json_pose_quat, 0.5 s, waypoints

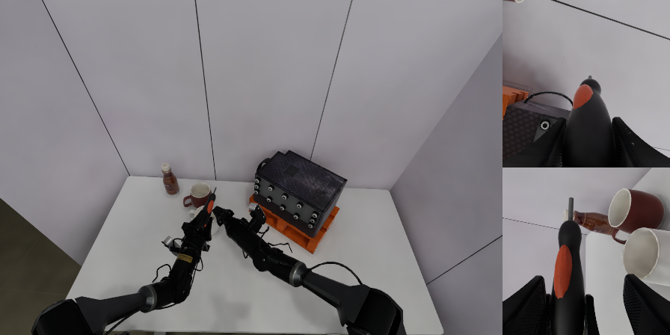R 354 105 215, 70 65 -28, 1 -40 -92, 57. L 346 156 211, 98 -21 6, 0 31 95, 32. Camera -66 8 901, 68 2 -74, 6 -100 3
{"right": {"position": [0.354, 0.105, 0.215], "rotation": [0.508, -0.773, 0.206, -0.319], "gripper": 0.057}, "left": {"position": [0.346, 0.156, 0.211], "rotation": [0.630, 0.459, 0.508, 0.367], "gripper": 0.032}}

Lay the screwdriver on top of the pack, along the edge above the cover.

{"right": {"position": [0.353, 0.107, 0.229], "rotation": [0.528, -0.750, 0.227, -0.327], "gripper": 0.058}, "left": {"position": [0.347, 0.156, 0.212], "rotation": [0.632, 0.460, 0.504, 0.368], "gripper": 0.000}}
